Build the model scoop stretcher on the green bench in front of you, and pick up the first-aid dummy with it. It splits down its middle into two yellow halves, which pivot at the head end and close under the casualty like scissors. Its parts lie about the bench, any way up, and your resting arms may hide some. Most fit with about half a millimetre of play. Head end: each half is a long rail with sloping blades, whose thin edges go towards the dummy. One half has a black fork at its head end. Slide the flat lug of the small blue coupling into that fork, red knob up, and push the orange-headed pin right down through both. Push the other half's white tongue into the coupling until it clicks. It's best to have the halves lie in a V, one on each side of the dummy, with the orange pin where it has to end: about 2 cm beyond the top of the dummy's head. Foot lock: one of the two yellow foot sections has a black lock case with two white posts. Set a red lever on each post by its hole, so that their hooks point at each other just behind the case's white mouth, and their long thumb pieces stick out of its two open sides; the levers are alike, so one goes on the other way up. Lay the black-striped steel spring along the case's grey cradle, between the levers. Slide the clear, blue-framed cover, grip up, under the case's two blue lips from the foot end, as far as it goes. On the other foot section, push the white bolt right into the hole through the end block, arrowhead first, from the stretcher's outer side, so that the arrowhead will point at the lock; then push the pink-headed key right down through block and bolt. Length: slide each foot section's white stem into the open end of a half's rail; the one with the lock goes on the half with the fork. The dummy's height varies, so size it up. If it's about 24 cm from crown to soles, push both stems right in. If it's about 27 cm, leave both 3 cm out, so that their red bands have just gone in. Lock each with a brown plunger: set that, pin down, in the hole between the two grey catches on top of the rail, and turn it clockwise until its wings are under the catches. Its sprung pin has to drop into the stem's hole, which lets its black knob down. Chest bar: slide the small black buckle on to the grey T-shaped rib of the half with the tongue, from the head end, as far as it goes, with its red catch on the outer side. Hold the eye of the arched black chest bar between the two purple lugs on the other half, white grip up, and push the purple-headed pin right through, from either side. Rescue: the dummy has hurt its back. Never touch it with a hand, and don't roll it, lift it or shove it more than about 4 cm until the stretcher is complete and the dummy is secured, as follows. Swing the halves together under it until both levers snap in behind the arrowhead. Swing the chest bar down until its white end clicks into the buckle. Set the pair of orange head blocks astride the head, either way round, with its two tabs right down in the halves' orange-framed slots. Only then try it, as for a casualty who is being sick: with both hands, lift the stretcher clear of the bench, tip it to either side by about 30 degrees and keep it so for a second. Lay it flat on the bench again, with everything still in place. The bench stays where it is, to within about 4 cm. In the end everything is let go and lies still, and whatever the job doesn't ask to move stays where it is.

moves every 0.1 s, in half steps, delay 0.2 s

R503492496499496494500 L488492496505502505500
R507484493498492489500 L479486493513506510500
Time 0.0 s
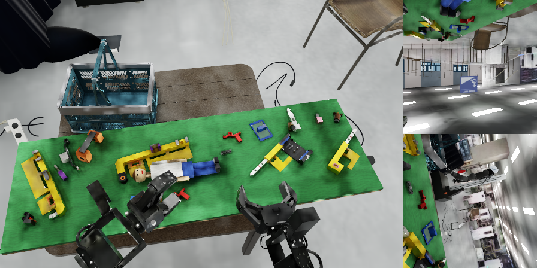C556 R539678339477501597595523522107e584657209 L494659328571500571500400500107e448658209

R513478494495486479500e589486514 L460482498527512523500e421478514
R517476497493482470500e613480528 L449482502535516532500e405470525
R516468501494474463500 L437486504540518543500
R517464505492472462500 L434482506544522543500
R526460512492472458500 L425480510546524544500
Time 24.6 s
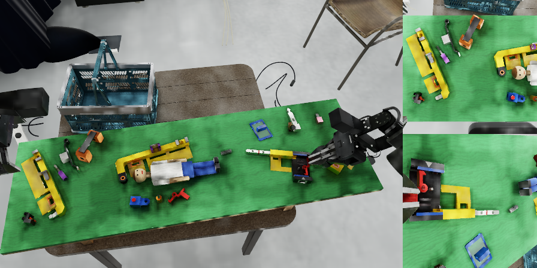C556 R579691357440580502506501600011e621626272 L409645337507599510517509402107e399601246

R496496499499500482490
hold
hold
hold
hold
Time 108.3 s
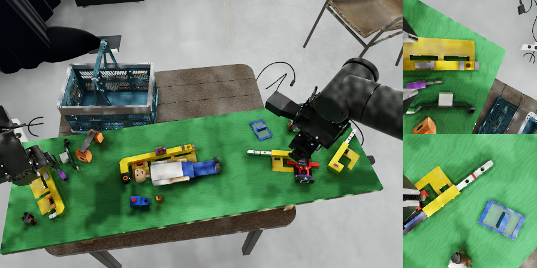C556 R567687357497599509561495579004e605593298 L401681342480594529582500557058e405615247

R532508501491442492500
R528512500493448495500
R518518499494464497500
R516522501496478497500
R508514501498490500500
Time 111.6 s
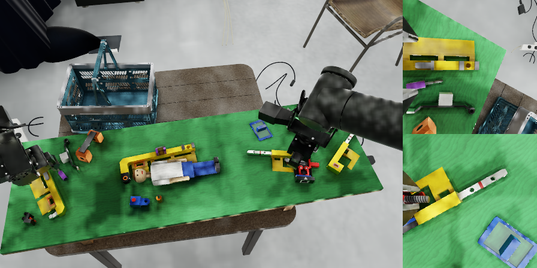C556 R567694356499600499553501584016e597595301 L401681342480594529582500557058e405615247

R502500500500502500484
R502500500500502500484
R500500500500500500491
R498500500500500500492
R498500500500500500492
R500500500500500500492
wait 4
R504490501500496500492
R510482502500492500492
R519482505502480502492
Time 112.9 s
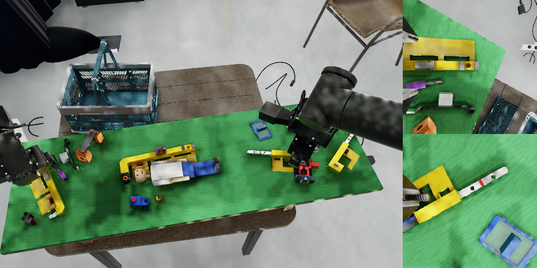C556 R568694356500600500553500585008e598595300 L401681342480594529582500557058e405615247

R525486506502470502492
R530494503502466500492
R524496502502468500492
R516498499500482500492
R512498500500484500492
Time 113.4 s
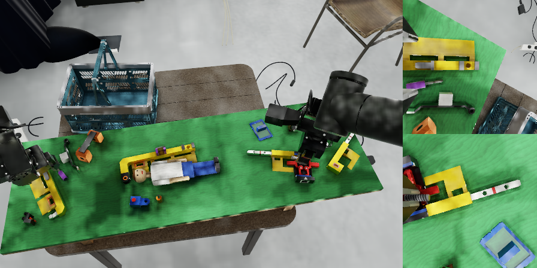C556 R572692358498600501533500594008e603591299 L401681342480594529582500557058e405615247

R512500504502480502492
R516502503502478502492
R512500500500488500492
R508502499500488500492
R508504501500482500492
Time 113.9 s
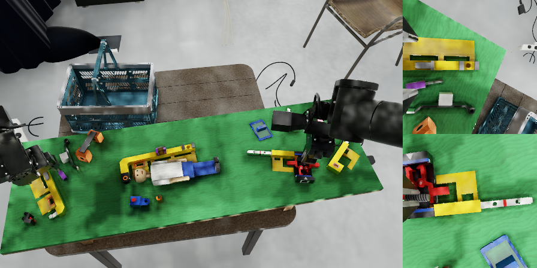C556 R576692358497600501517499598008e607589297 L401681342480594529582500557058e405615247

R510506500500486500492
R506502501
hold
hold
hold
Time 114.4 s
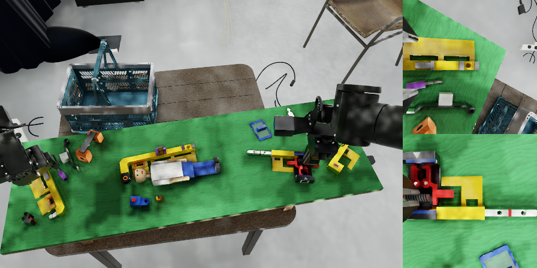C556 R577693358497600501508499600008e608589297 L401681342480594529582500557058e405615247

hold
R500502500
R500508500
R500508500
R500504500
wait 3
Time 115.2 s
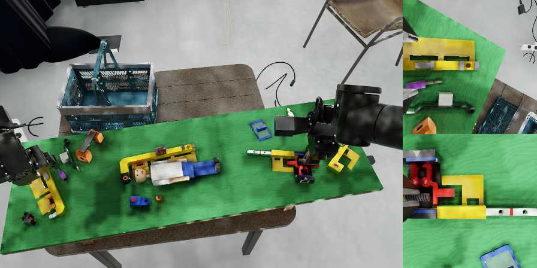C556 R577694358497600501508499600008e608589297 L401681342480594529582500557058e405615247

hold
hold
R498502500500500500514
R498502500500500500505
hold
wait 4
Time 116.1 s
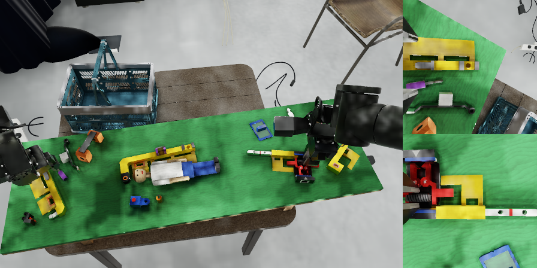C556 R577694358497600501508499600013e608589297 L401681342480594529582500557058e405615247

R500488500
R500478498
R502462500
R502452500
R502448502
R502448500
R502468500
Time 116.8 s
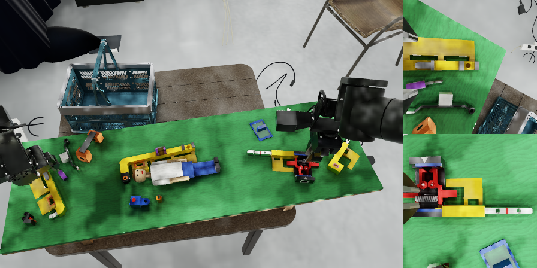C556 R577687358497600501508499600013e610586296 L401681342480594529582500557058e405615247

R502486502
hold
hold
R500512500498500498487
R500528500498500498487
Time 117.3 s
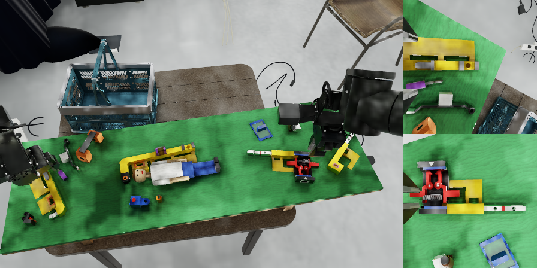C556 R577682358497600501508499600013e611583295 L401681342480594529582500557058e405615247

R500542498498500498494
R500546498
R498538498496500497500
R498530498
R496520499
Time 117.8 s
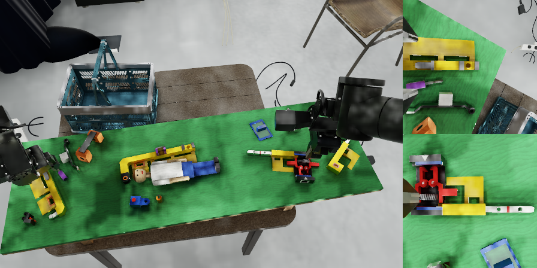C556 R578689359499600501508500600000e609586297 L401681342480594529582500557058e405615247

R498514498
R494510499
R494510501
R496508499
R498504500
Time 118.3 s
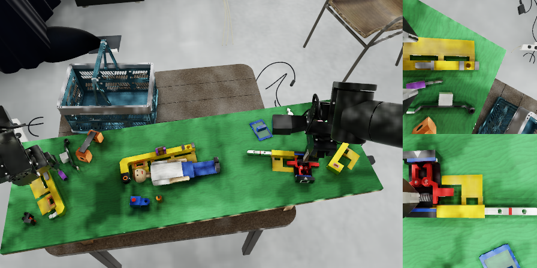C556 R577693359500600499508501600000e606589298 L401681342480594529582500557058e405615247

R500490500
R502480498
R506466499
R510460500
R512454502
